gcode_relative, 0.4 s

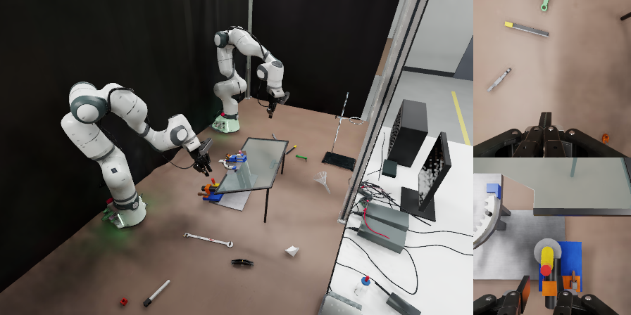R 273 -191 188, 45 7 -89, 15 -99 0, 34. L 381 401 281, -5 1 -100, 4 -100 -2, 1. Camera 954 -1103 1122, -39 70 -60, 88 48 0

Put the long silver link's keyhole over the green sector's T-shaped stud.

T1 G91 G1 X-0.1 Y-0.8 Z-0.4
T2 G91 G1 X0.0 Y0.0 Z0.0 A0.0 B0.0 C0.0 S0.5
